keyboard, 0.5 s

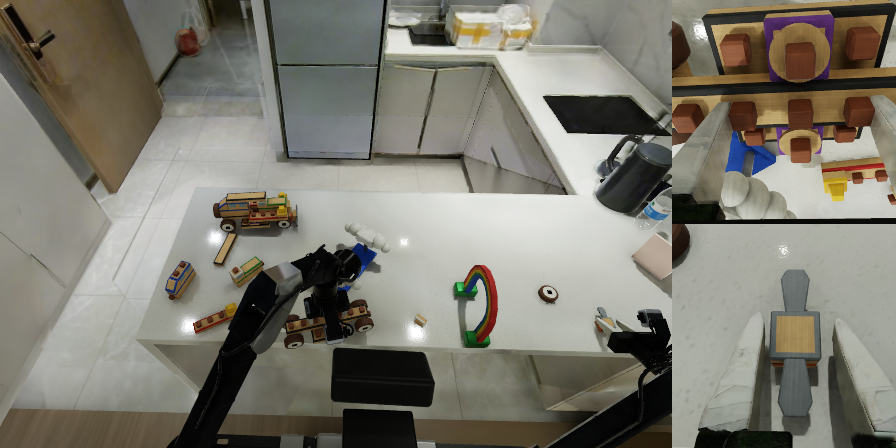R 771 923 415, 1 50 87, 100 -1 -1, 40. L -19 860 402, -1 100 1, -97 -1 -24, 77. Camera 957, 0 77 64, 100 -1 0

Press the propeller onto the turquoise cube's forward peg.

R> r9 x40 L> x41
